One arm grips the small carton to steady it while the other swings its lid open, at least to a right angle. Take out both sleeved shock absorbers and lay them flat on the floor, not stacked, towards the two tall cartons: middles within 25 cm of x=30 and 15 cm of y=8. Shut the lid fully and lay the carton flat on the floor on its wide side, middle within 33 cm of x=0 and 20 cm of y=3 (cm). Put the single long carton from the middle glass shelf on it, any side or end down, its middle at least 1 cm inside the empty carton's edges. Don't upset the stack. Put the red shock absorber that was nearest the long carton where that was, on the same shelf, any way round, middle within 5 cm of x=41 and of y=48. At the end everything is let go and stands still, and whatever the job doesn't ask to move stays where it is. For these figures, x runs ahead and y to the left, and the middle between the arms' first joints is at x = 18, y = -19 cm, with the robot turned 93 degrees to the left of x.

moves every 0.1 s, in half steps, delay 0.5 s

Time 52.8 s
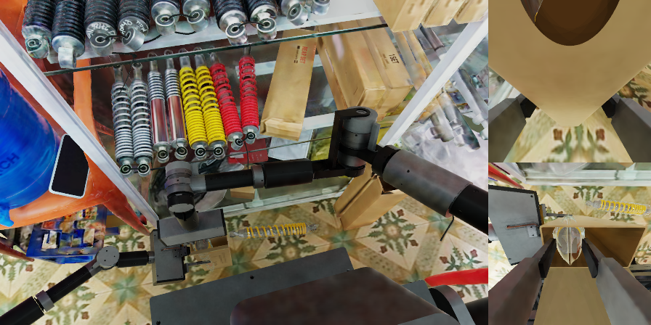C563 R470722299500600500598500520031e555647324 L471759298586547518520500402052e356684222

R501504498
R500506500e502516494
R500506500e502518492
R501506498
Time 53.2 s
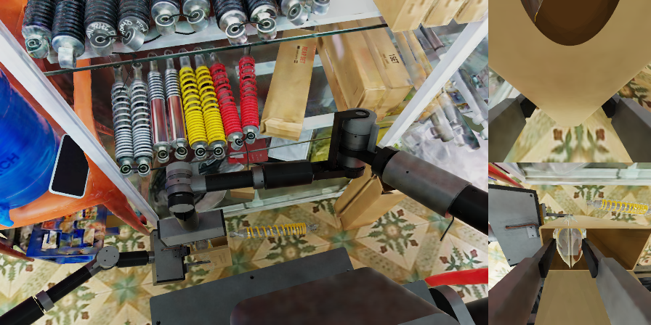C563 R469723299500600499598500520031e555648324 L471759298586547518520500402052e356684222

R500506500
R500504500
R500504500
R500504500
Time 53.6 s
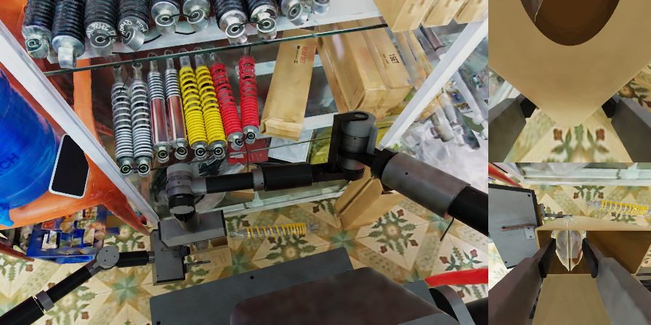C563 R469724299500600500598500520031e555649323 L471759298586547518520500402052e356684222

R500506500
R500504500
hold
Re502510494
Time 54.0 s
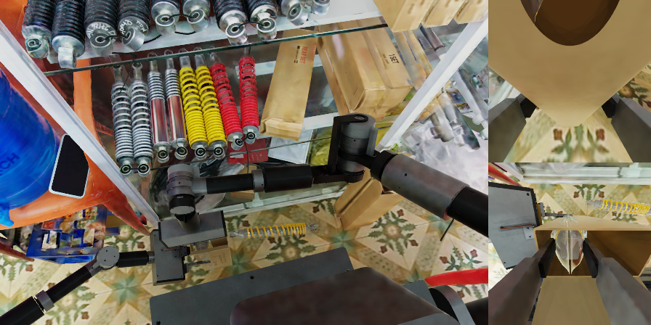C563 R469725299500600499598500520031e555650323 L471759298586547518520500402052e356684222

Re502510494
hold
hold
hold
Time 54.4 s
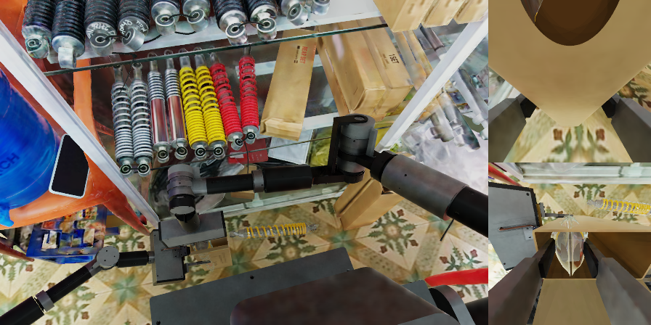C563 R469726299500600499598500520031e555651323 L471759298586547518520500402052e356684222

R500500500500500500491
R501500498500500500491
R500500500500500500484
R500500500500500500485
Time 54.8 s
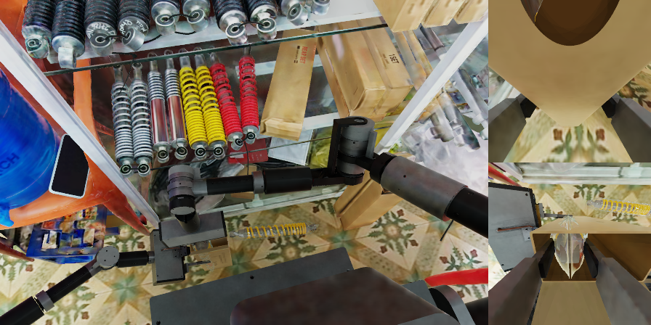C563 R469726299500600500598500520031e555652322 L471759298586547518520500402052e356684222

R500500500500500500485
R500500500500500500491
R500500500500500500491
R500500500500500500491
hold
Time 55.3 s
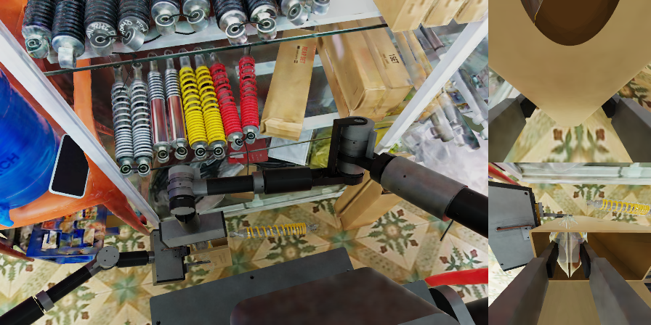C563 R470726299500600500598500521021e556652322 L471759298586547518520500402052e356684222

hold
hold
R497478503e496484507
R494422509e490442522
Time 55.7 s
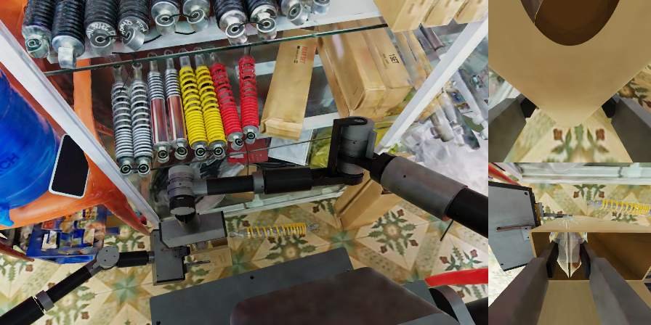C563 R470726299500600500598500521021e555651323 L471759298586547518520500402052e356684222

R491362512499502502490e487398536
R495330505e487374536
R501342498502498501490e488378524
R503396497e491416512
R501456498e495464503
R500490500
hold
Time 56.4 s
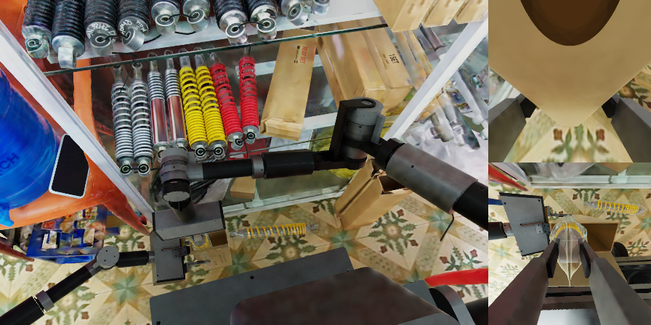C563 R469707300500600498598500520021e554639327 L471759298586547518521500402052e356684222

hold
hold
R498478506e498482501
R495420517502502499490e494440500
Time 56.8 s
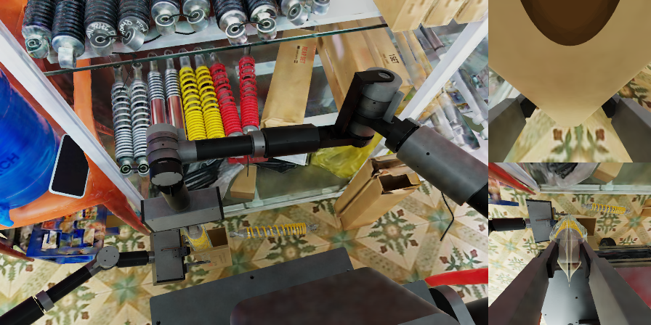C563 R470689299500600499598500521021e553624330 L471759298586547518520500402052e356684222

R492354523e490390497
R492308514e491358487
R496298499e495354478
R500324485e497374470
R503386482501498502490e500420477
R500454492e503468490
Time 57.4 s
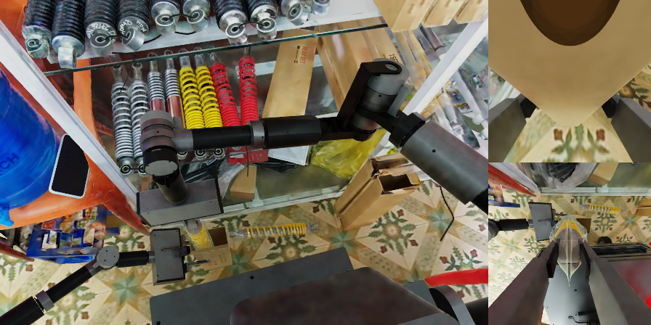C563 R470678300502600499598499520021e552615329 L471759299586547518521500402052e356684222

R500492500
hold
hold
hold
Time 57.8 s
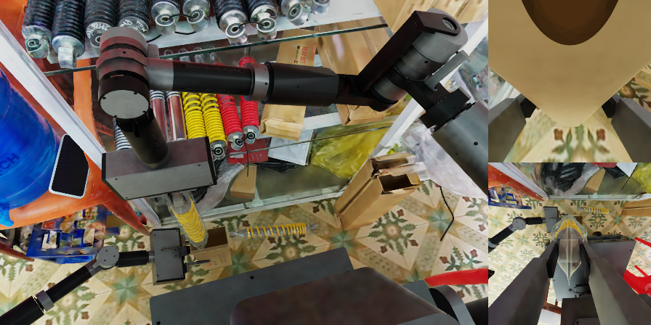C563 R470641299501600499598499520021e550590325 L471759299586547518521500402052e356684222

R497502503501500502490e505496503
R495506511508500508490e516486508
R494510521518500517490e533472515
R499514527525498523490e550460521
R507520529527496524490e562448523
R520528526524494525490e574442519
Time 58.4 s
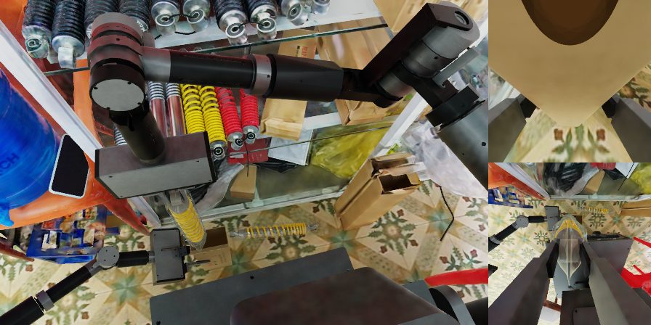C563 R469638299500600500598500521021e551586325 L471759299586547518521500402052e356684222

R537536518521492524490e584438518
R553542510515490521490e586438512
R565546498511488515490e583440505
R572546492503490511490e579448500
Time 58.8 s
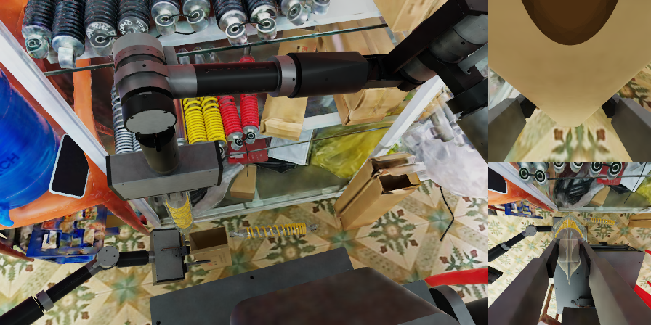C563 R468641302486598512597511523021e559580328 L471759299586547518521500402052e356684222

R571542488500492508490e569456497
R561532489498494506490e555468496
R537518493e532480496
R515506498e513492499
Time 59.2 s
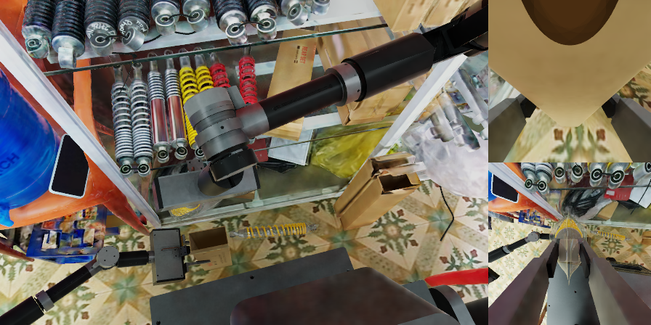C563 R476649303469592523592524531021e575568331 L471759299586547518521500402052e356684222

hold
hold
hold
hold
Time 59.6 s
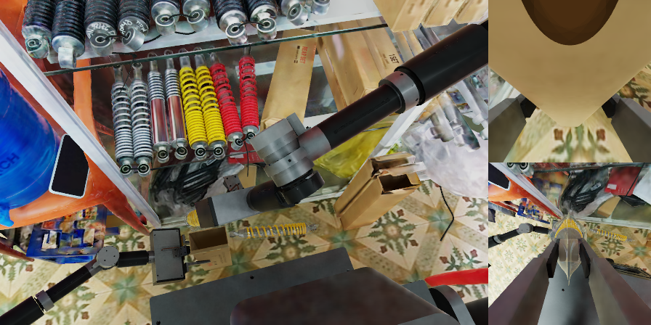C563 R489658300462590520589529536021e588560331 L471759299586547518521500402052e356684222

R499508504502496501490e499502502
R496530514506488500490e498504501
R497558528513478499490e491506502
R504586538518466496490e489506501
R516606541522454493490e485506500
R532618544525446490490e482506499
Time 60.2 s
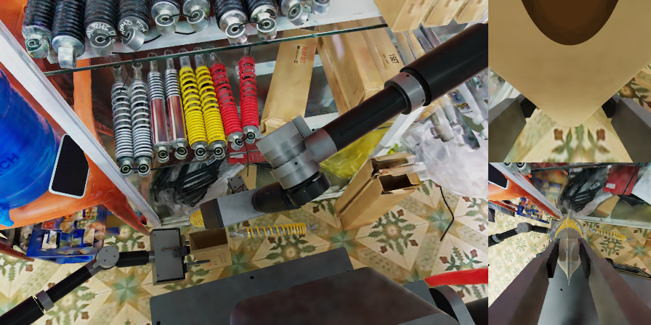C563 R490658300462590520588529537021e588559331 L471759299586547518521500402052e356684222

R550626538526438488490e480508499
R573628529523432483490e478506498
R594626519520428480490e478506498
R611614510516428479490e476504496
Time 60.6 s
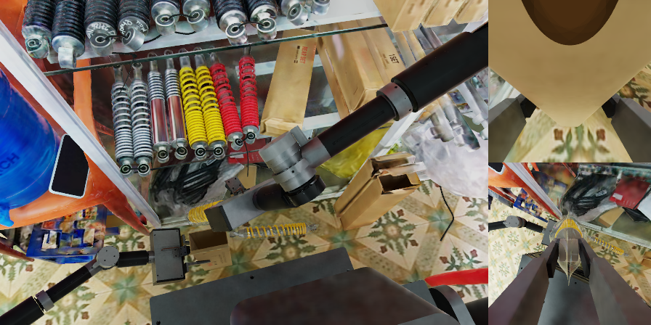C563 R490672306458588521578524557021e587560331 L471759299586547518521500402052e356684222

R621600503512432478490e478504496
R621580496507438481490e478504496
R613560494503448482490e483502495
R590540495500462485490e486500496
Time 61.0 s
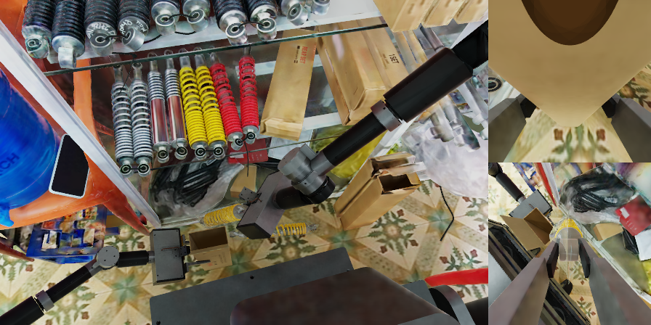C563 R498694312456588517548508587021e583562331 L471759299586547518521500402052e356684222

R556524498500480492490e492500498
R520508501501492496490e496500499
R504502501
hold
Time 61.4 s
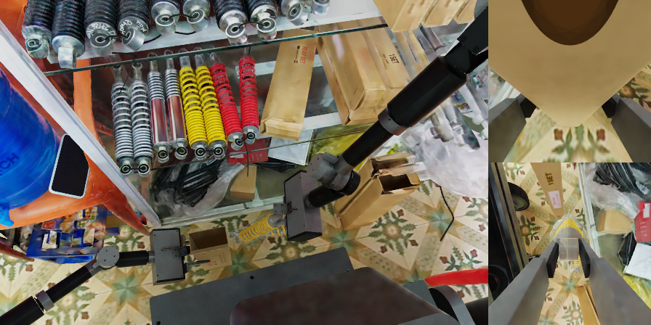C563 R525716312464593501494496600021e579563330 L471759299586547518521500402052e356684222

hold
hold
hold
R489508495497492503490e502512509
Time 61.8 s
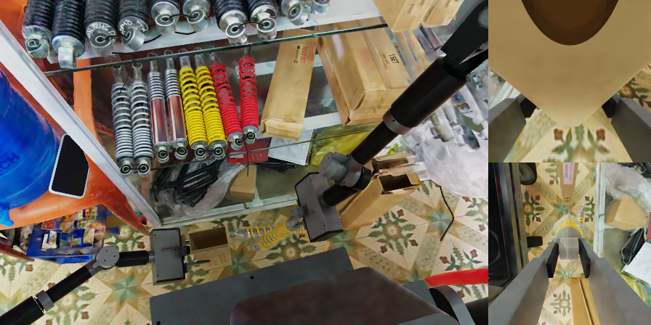C563 R534720312469595496479497598021e577563330 L471759299586547518521500402052e356684222

R464530487491472512490e499542527
R447552480484454521490e497576543
R451564475481444524490e498596547
R468560479486450523490e500592539
R488542482492466514490e500564525
R498518493497488505490e499526510
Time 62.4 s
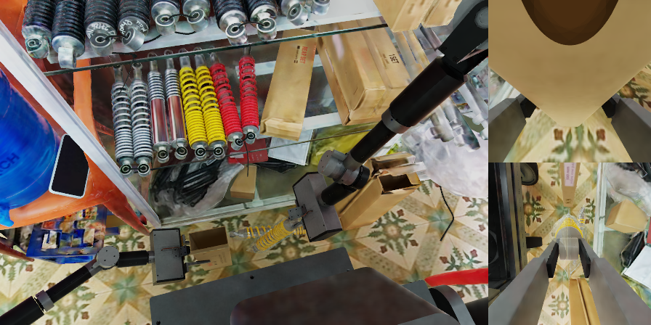C563 R532722311466594493473498596021e577566331 L471759299586547518521500402052e356684222

R501504498
hold
hold
hold
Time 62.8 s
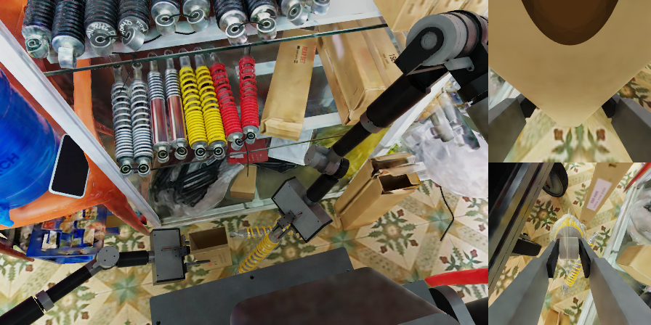C563 R523733306459586469440500580021e577582339 L471759299586547518521500402052e356684222

hold
R529520510505506489490e489500495
R594558535518516470490e468500488
R646572559530522456490e455502482
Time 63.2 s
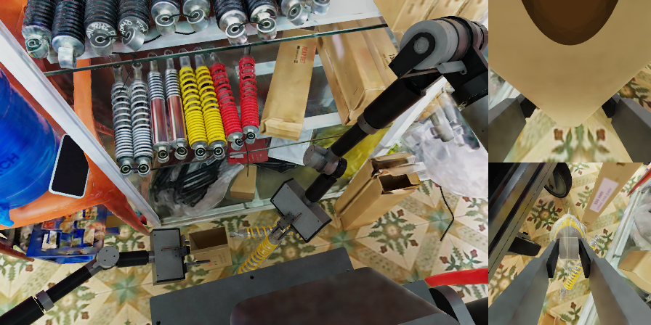C563 R523735306459585467438500578021e576584340 L471759299586547518521500402052e356684222

R628550554526516463490e463500484
R558518523510506484490e485500494
R513504505
hold
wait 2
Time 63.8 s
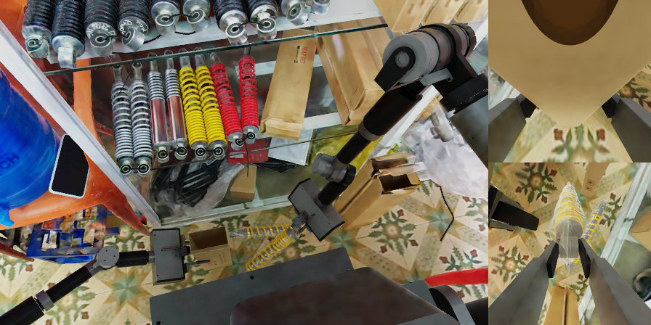C563 R542745314475595484447501585021e571584338 L471759299586547518521500402052e356684222

R506504502502500499490e498502499
R518514503503502495490e494510500
R532526504503504490490e485520500
R544538507503506488490e482530499
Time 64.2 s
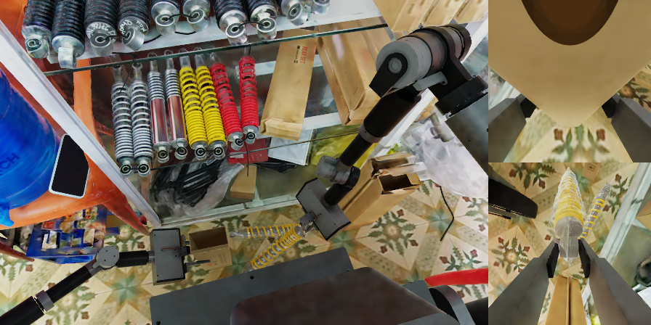C563 R546746316478597486449501586021e570585337 L471759299586547518521500402052e356684222

R549544509505506489490e479538501
R548546506505504489490e476540498
R542544505504504491490e474542497
R536542505504504493490e476542496
R527538501503504495490e478538496
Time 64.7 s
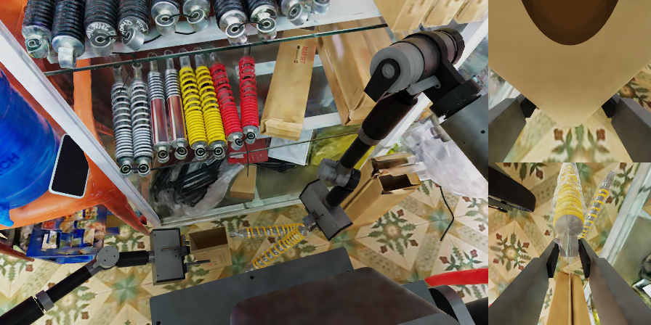C563 R551750317483598489451501587021e568587337 L471759299586547518521500402052e356684222

R519532499503504497490e483534495
R513522497e486526496
R507514498e492514498
R502506499e496506499
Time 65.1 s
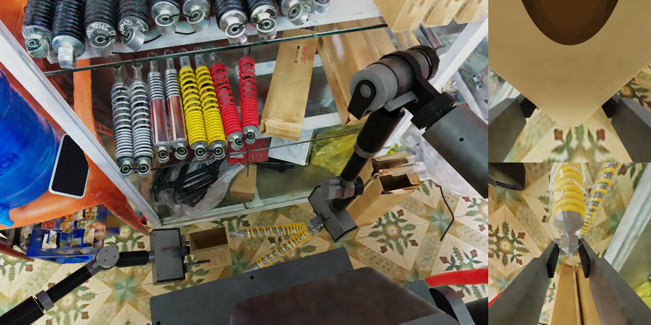C563 R560759319490599494454501589021e564595337 L471759299586547518521500402052e356684222

hold
hold
hold
hold
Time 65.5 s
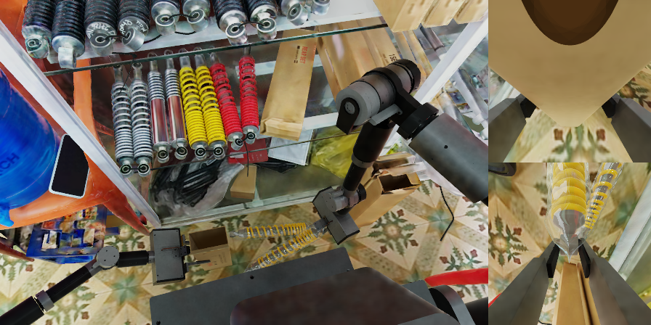C563 R565765319492600495457501590021e560601336 L471759299586547518521500402052e356684222

R501520502502502499490e494520498
R508568508503504497490e495568503
R517622506502504494490e503622505
R527648499502504494490e509648498
R529638485502504494490e509640488
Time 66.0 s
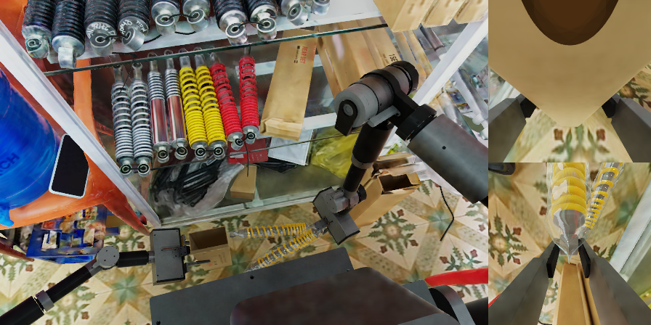C563 R565765319492600495457501590021e560602336 L471759299586547518521500402052e356684222

R523594481e508594486
R509540488e504540493
R503508495
hold
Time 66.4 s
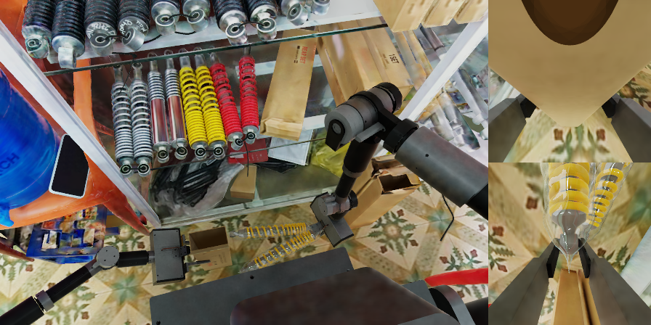C563 R566783321494600498458500591021e559618336 L471759299586547518521500402052e356684222

hold
hold
R500500500500500500514
R500500500500500500510
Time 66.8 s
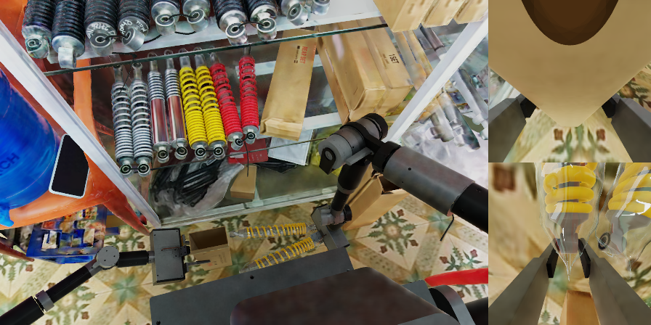C563 R570799319496600498461500592021e561636334 L471759299586547518521500402052e356684222

hold
hold
hold
hold
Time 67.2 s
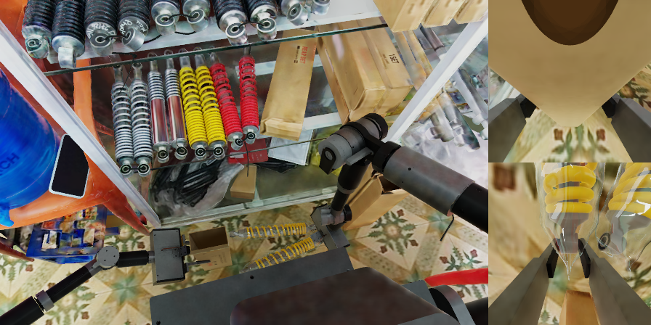C563 R570799319496600498460500592024e561636334 L471759299586547518521500402052e356684222

hold
hold
hold
hold
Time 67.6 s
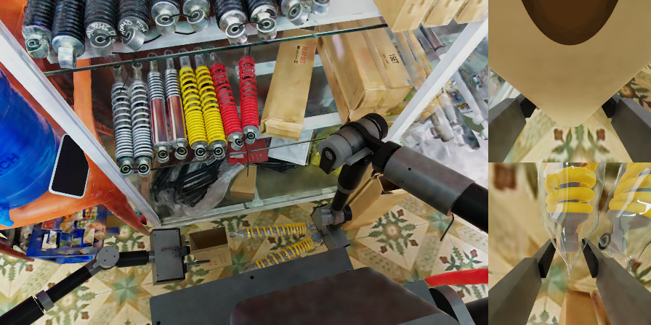C563 R570799319496600498460500592031e561634335 L471759298586547518521500402052e356684222

hold
R502478501e500478506
R501434502e506436518
R498424501e509426519
R495458503e506460510
R498490501
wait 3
R492488508502504501500e496488499
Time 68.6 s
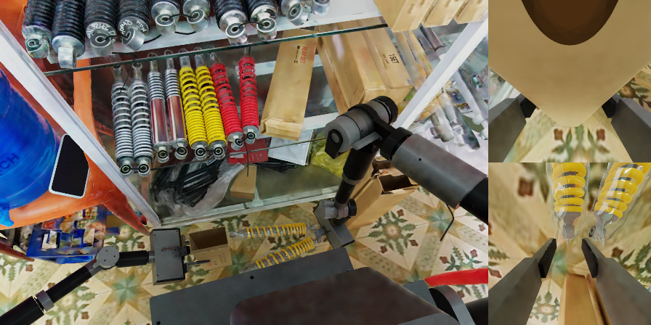C563 R570788320497600499460500592031e562625337 L471759298586547518521500402052e356684222

R470458527509520504500e494456500
R446416550518538509500e492418500
R430380562524550512500e491386494
R426360563526554517500e489370485
R434352555526552517500e492368475
R450360543523546516500e495380470
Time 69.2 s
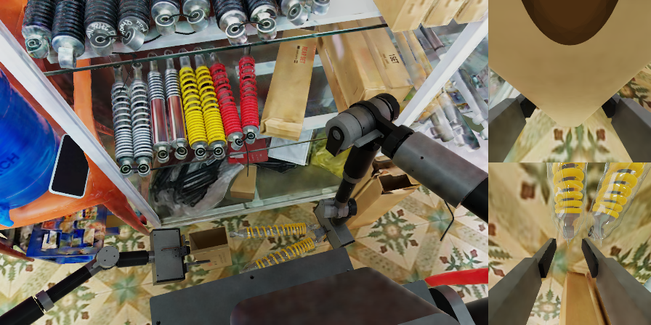C563 R569785320496600500464499593031e562621337 L471759298586547518521500402052e356684222

R465386530519536515500e497404470
R481428516512520509500e499442479
R493472504505506503500e500478492
R498494501
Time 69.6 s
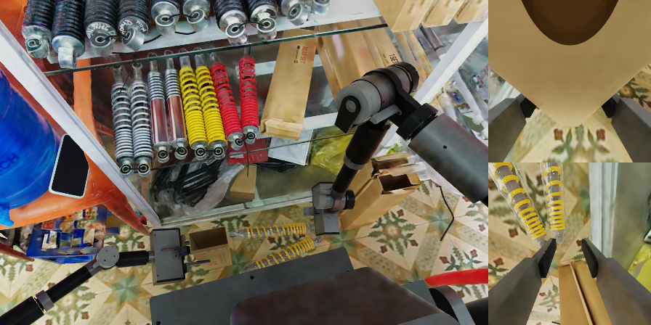C563 R556760333490597520501480598031e560600336 L471759298586547518521500402052e356684222

hold
hold
hold
R490500497499504502500e500502500
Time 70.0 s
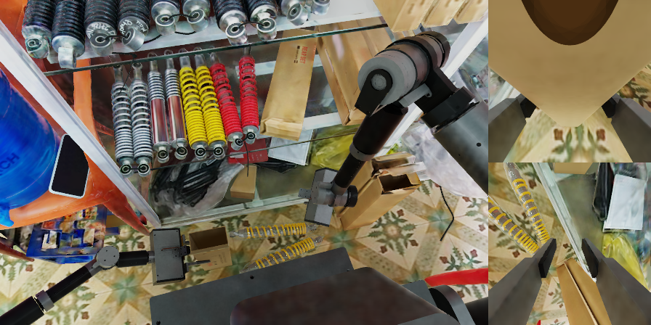C563 R550740339488593534524469592031e560582331 L471759298586547518521500402052e356684222

R467494493502514507500e500504500
R436484483505526514500e498508499
R413476469506538518500e496512501
R403464454505548520500e496516501
R405454436502554517500e494516500
R414442418496558514500e492516498
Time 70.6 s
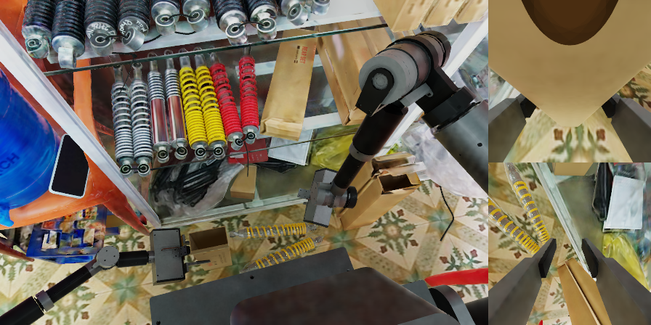C563 R548740338488593535528469591031e560582330 L471759298586547518521500402052e356684222

R427430400492558508500e492514498
R445420386487556501500e491514496
R462412378485552496500e491514496
R474406377481544493500e491512496
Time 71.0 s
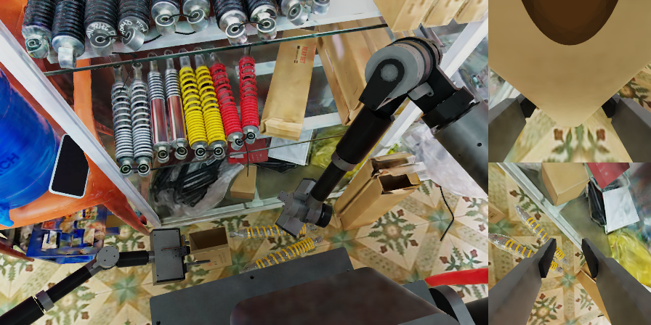C563 R531733331489590543558470576031e559585330 L471759298586547518521500402052e356684222

R485406384480534491500e493508496
R492414403482524489500e493506496
R496430429486516490500e495504497
R499458458491510496500e498502499
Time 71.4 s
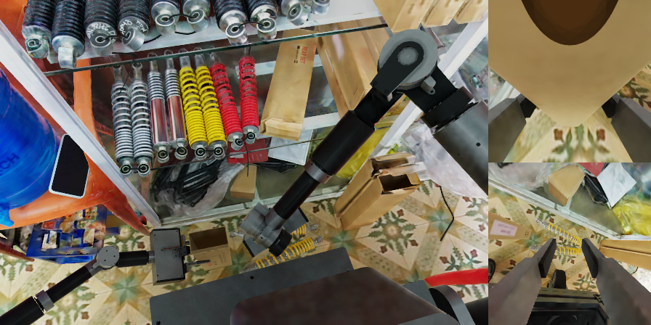C563 R518718310505592539585475546031e557588330 L471759298586547518521500402052e356684222

R500484485e500500500
hold
hold
hold
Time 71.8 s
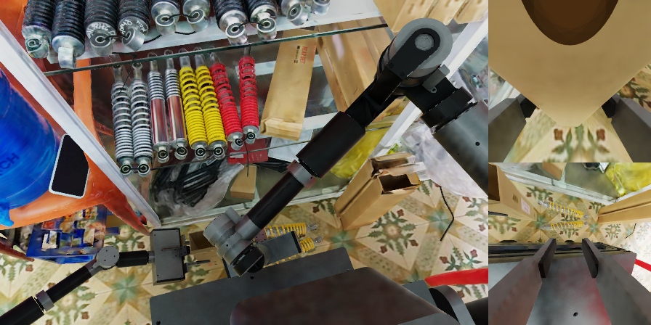C563 R516699288521595524592473528031e555589329 L471759298586547518521500402052e356684222

hold
R474506495495500505500e497518503
R416522488485502517500e497558512
R361538486476506527500e495604517
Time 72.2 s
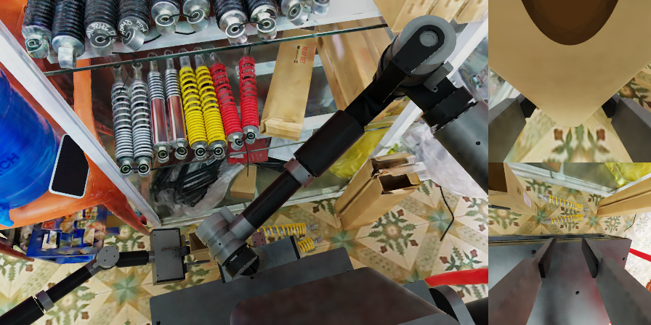C563 R516695284522595520593473526031e555591329 L471759298586547518521500402052e356684222

R345546492474512528500e496628514
R367546502475514524500e498620506
R418534503484510514500e502582501
R470516503495506505500e501536498
R494504498
hold
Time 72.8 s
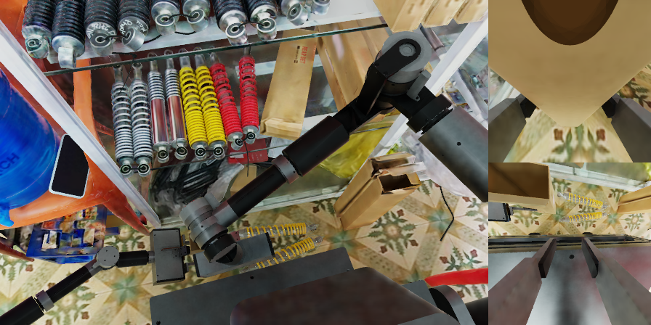C563 R500699283512599511595486526031e555601331 L471759298586547518521500402052e356684222

hold
hold
R498510506500500500491
R497520512500500500491
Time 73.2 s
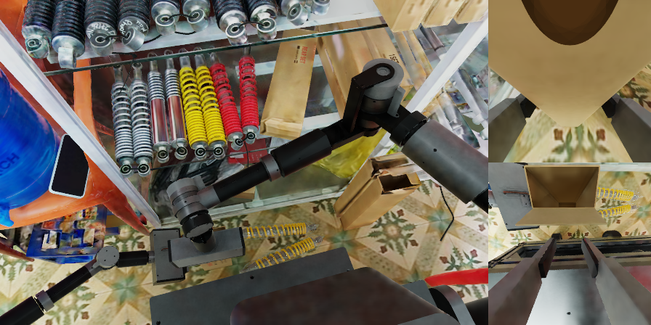C563 R481706284500600500598500520031e555618332 L471759298586547518521500402052e356684222

R498524514
R497516520500500500485e511530505
R496506524498500499491e513528505
R493502525498500499492
R495502528500500500491
R495502528
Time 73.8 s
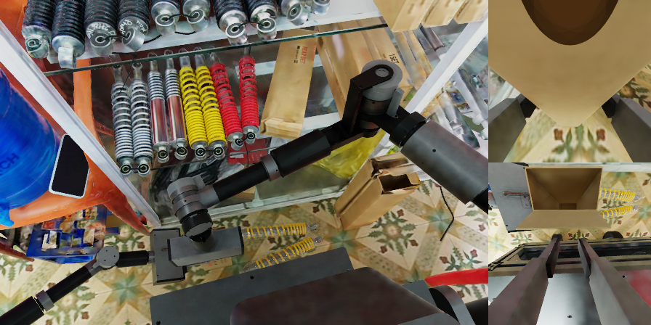C563 R480708285500600499598500520022e555620332 L471759298586547518521500402052e356684222

R495502528e511518505
R497502520e508522502
R496508515
R496514522
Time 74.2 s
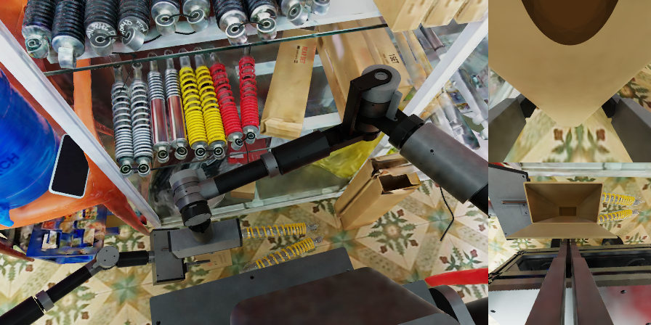C563 R479710290500600499598500520000e557624332 L471759299586547518521500402052e356684222

R496516524
R496516522
R498520516e507528498
R499526510e505534497
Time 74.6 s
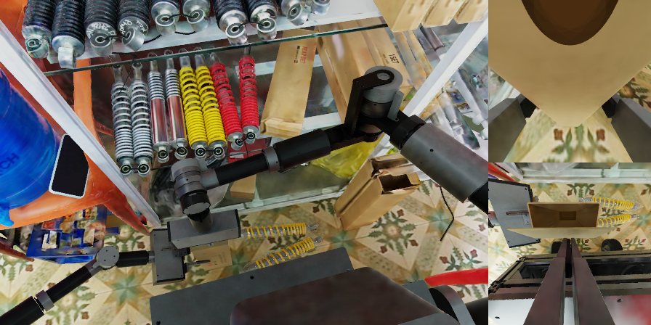C563 R478710295500600499598500520000e558626333 L471759299586547518521500402052e356684222

R498528506
R499516504
R499510502
R500510500
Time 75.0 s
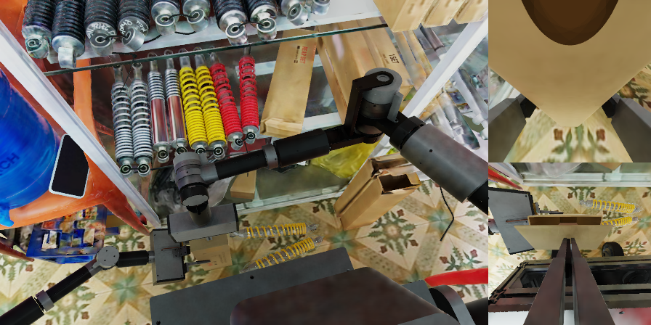C563 R477713299500600499598501520000e559627333 L471759299586547518521500402052e356684222

R501496502e504514499
R500480506e506508502
R498474506
R496472507
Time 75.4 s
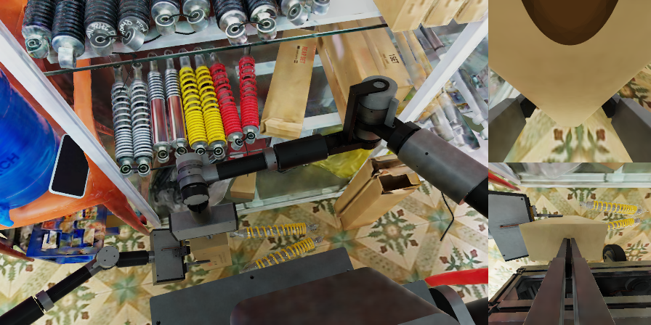C563 R477717301500600499598500520000e560632333 L471759299586547518521500402052e356684222

R498472508
R498472508
R498472508
R498478506e502502501
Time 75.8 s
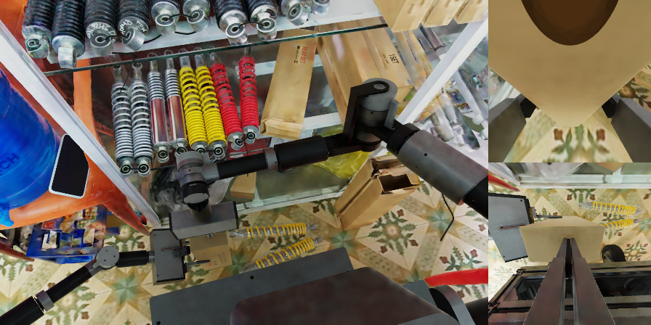C563 R477716302500600499598500520000e560634333 L471759299586547518521500402052e356684222

R499490504e502508499
hold
hold
hold
